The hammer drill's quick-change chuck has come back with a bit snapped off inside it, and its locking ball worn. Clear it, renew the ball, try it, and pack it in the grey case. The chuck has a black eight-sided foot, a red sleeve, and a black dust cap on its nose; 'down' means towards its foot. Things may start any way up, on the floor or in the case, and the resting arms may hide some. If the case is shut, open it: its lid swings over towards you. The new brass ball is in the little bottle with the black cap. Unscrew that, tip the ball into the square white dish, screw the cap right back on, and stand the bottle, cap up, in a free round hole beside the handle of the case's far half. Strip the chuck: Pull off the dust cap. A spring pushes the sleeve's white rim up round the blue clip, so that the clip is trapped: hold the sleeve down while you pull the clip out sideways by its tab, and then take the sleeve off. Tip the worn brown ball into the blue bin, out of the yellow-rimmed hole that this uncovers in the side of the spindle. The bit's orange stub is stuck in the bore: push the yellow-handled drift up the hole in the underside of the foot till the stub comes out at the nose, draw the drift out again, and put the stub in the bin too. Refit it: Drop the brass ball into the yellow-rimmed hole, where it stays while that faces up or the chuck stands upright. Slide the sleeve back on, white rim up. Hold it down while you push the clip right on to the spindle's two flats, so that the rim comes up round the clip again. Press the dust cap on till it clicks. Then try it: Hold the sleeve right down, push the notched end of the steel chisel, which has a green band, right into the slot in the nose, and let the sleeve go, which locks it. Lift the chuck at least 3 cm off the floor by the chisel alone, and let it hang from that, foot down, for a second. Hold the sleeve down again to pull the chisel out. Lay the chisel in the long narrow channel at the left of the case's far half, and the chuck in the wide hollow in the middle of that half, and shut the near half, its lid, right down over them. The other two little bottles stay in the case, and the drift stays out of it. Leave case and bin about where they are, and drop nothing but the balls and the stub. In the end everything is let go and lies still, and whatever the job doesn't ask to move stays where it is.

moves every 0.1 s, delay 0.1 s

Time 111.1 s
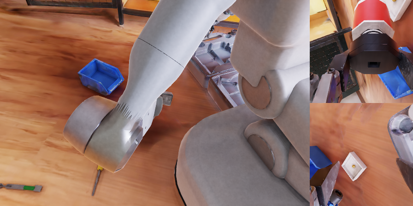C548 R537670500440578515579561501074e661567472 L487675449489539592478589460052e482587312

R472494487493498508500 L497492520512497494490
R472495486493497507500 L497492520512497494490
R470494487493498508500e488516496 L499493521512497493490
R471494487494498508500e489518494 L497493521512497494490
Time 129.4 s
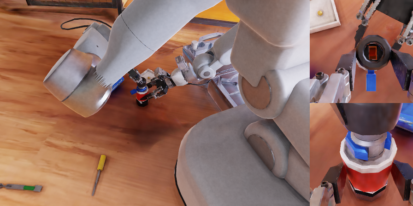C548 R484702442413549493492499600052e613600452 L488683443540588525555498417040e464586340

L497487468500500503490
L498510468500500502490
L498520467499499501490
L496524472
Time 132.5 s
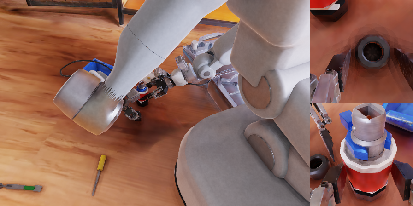C548 R484702442413549493492499600052e613600452 L482713422537589527558500419055e470590332

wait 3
L494487495
L488474491
L480466505503500498500
L480465519506501496500
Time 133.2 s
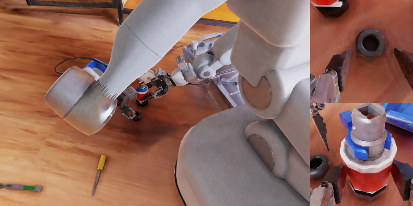C548 R484702442413549493492499600052e613600452 L479705421539588528558500419055e467586330

L480463524508502494500
L480462522508503492500
L490466526505505493500
L499469531502506495500
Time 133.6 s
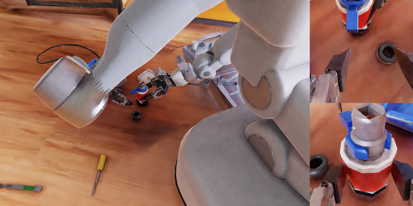C548 R484702442413549493492499600052e613600452 L473690430550580532553501416055e464583333

L504481523502503498500
L501494509
hold
hold
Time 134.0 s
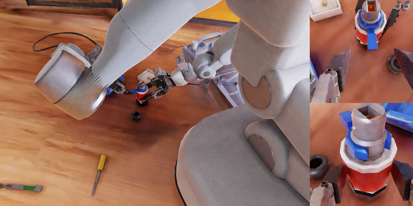C548 R484702442413549493492499600052e613600452 L474685436553579533551501414055e463584337

hold
L504505501500499500477
L507510503500499500477
L510512503500499500484
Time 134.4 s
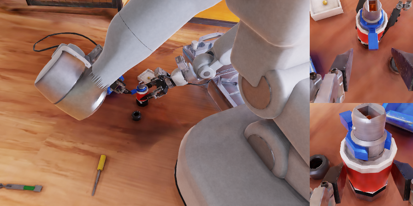C548 R484702442413549493492499600052e613600452 L475686436552579533552502415043e463584337

L507510503499499500495
L504508502
L504507503500499500500
L504506503
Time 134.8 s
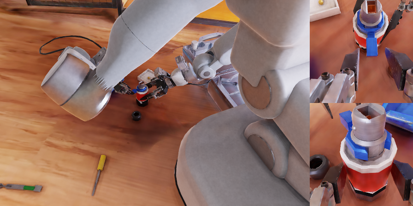C548 R484702442413549493492499600052e613600452 L478690437552579533553501415033e465587338

L505507502
L505507501500499500500
L502504501
L501502500
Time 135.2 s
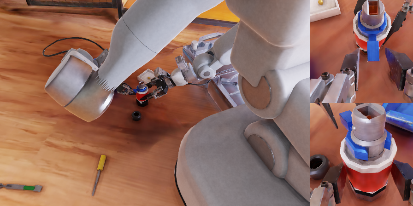C548 R484702442413549493492499600052e613600452 L479692438551579534554502416033e466588339

hold
hold
hold
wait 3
L500500500500500500468
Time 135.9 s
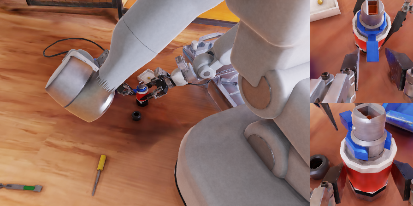C548 R484702442413549493492499600052e613600452 L480692438551579534554501416033e466588339

L500500500500500500468
L500500500500500500480
L500500500500500500488
L500500500500500500488
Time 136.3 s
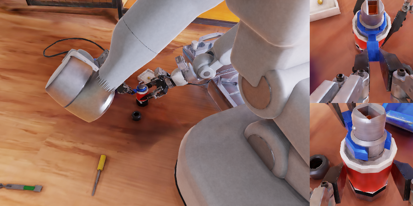C548 R484702442413549493492499600052e613600452 L480692438551579534554501416014e466588339

L500500500500500500488
R500504500
R500508500
R500507501
R500503501
L491500495
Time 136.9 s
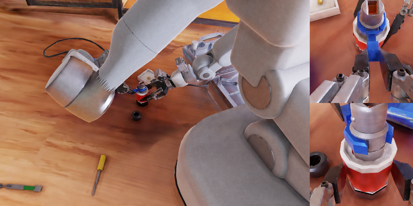C548 R484704442413549493492499600052e612601450 L480692438551579534554501416014e466588338

L483500489
L476500485
Re504504495 L476500484
Re504505494 L475503484499494500490
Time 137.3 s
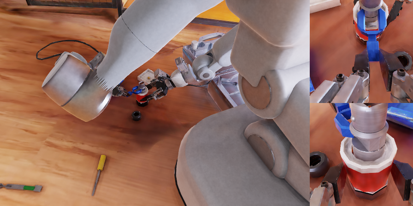C548 R484704442413549493491499600052e612601450 L473692434551579534554502416014e465586337

L473506483499489500490
R500487501 L482509487498488501490
R499473502 L493509493498488501490
R498464501 L501505499500491500490
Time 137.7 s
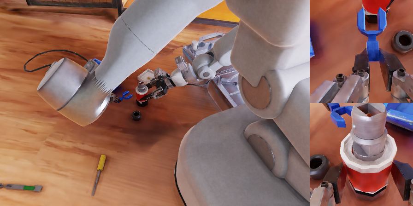C548 R484701442413550493492500600052e615601451 L465696429545580539565501424014e465585333

R498460501 L502504500500492500490
R495456500e521491513 L502503502500492500490
R493454500500500503490e519492511 L503503501500493499490
R493453501500500503490 L502503501500493500490
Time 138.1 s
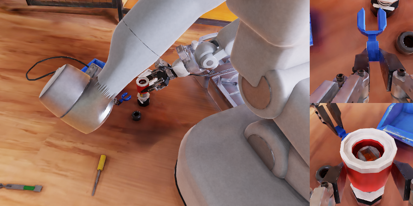C548 R485689442414551493492499600052e622596458 L465698429539581544574500433014e467585329

R494455500 L501504501500493500490
R502469489500497503490 L503503501501493499490
R511485475500495502490 L502504501500492500490
R518495468500493500490 L502504500500492500490
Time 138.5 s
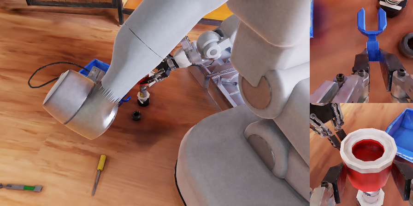C548 R486677439414550491489499599052e628593461 L464701429534581548581500442014e469586327

R509495480500496501490e511502497 L504500502501496499490
R509503484500496501490e508505494 L502501501500496500490
R513512482499495501490 L500502502500493500490
R517518480499495501490 L503503501500492499490
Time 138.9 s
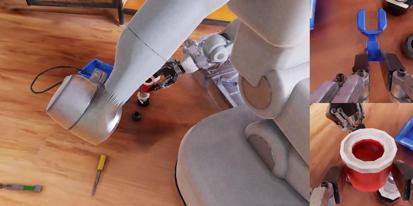C548 R493680428415550483480499598052e632594460 L464702429528582550587501450014e472587324

R516523483500496501490 L503504501500493500490
R514526485500497500490 L501503502500493500490
R513528486500498500490 L502503502500492500490
R506514491 L502501501500495500490
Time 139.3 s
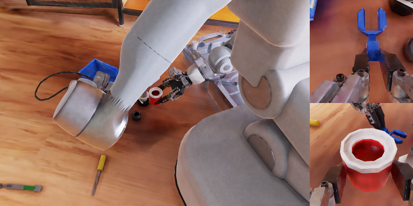C548 R499690422416550480476499597052e633597457 L464705428523582552591501459014e474588322

R507515491 L503503501501497499490
R507519488500499502490 L500507502501495500490
R511525485 L500510501500494500490
R507517491e502510486 L501507500499496499490
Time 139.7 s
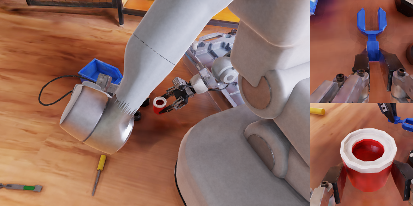C548 R504698417416550479475499597052e632600453 L464707429519582554594501466014e477590321

R503513496e501509486 L499506500500497500490
R499512498 L498506501500497500490
R499512498 L500507501
R499509498 L499505501500498500490
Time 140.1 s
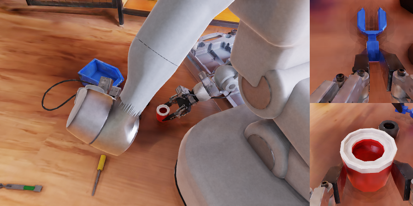C548 R506706415416550478474499597052e632604448 L464710428517583554595500470014e479592322

R499506499 L500504501
R499505499 L501504500
R498503499 L500503500500499500490
R498503499 L500502502
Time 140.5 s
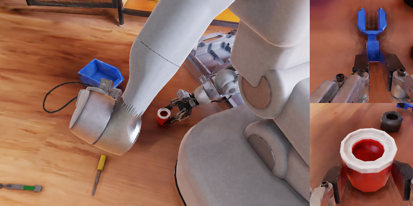C548 R507710414416550479475499597052e630605445 L464712428516583554596500472014e480593322

R497503498 L500503501501499500490
R497503498 L500503501
R497500499e501504494
Re503503495
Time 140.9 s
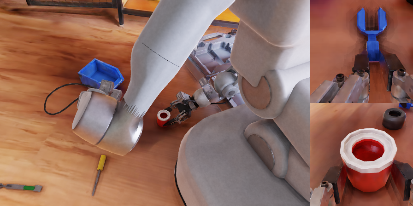C548 R507712413416549478474499597052e629606443 L464713428515582555596501473014e480594323

hold
R500500502
R500500502
R500500502
R500500502
R500500502
R500500502
R500500502
R500500502
R500500502
R500500502
R500500502499500500523 L500500500500499500540
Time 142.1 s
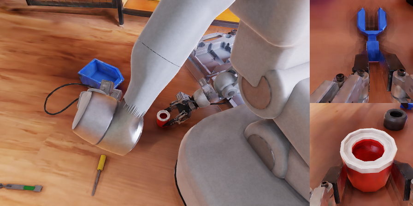C548 R507712413416549478474499597052e630607442 L464713429515582555596501472014e481594323

R500500502499500500523 L500500500500499500540
R500499501500500500520 L501500500499500500540
R497496498500500501507 L501499500500500500531
R496495498 L501499501500500500518
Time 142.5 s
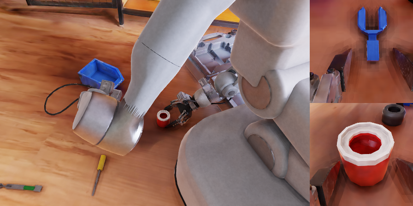C548 R508713414416550478475499597074e630607442 L464713429514582555596501473061e481594323

R496496497 L500499500500500500509
R496496497
R496496497
R496496497
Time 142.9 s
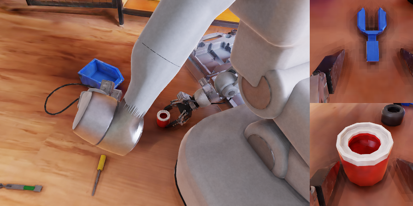C548 R508713414416550479475499597074e631607443 L464713429514583555596501473070e480593322

R496496497
R509489500 L498489493
R521483504 L496479486
R527483511500499499500 L497478492501493501500
R523481513501499498500 L502482502503486502500
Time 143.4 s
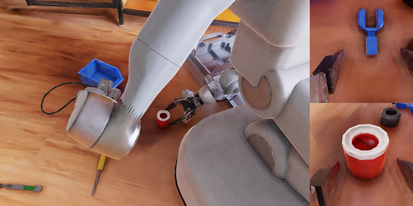C548 R513709415416550478475499597074e636604446 L462708426513582555597502475070e481591318

R516479518502498496500 L513485506504484501500
R512479521502497494500 L515486505504483501500
R503478526502498493500 L519486506505483501500
R499479528502500493500 L523488507505484501500
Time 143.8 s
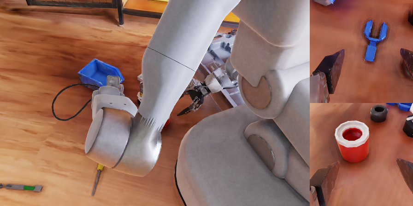C548 R521702424421557478472499596074e644597454 L465702427496580560600506499070e491592310

R495479529502501494500 L529491506505484501500
R496480529502501494500 L532492506505484501500
R495481530502502495500e505490509 L537495506505484500500
R495482530501504496500e506492506 L537497507506484500500
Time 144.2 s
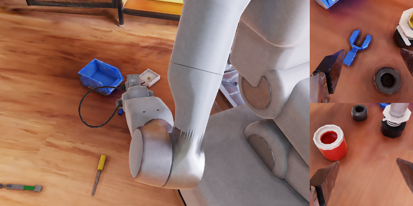C548 R520695437428566481474499597074e646590461 L477699430476574563596508527070e511597306

R497488518500503499500 L526499505504491499500
R498489516500502499500 L520502505503493499500
R500490517500502498500 L514502507504490501500
R498487520501503499500 L522505507504490499500
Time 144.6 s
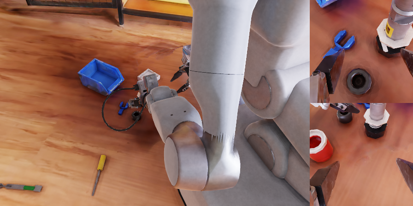C548 R519691444429568484478499597074e648588462 L484698432468570563592506540070e523599306

R499492511 L513505503502495500500e498502503
R500495508500501499500 L506505504502496500500e487503504
R500495510499501499500 L504507506502496500500
R500493511500502499500 L508508507502496499500
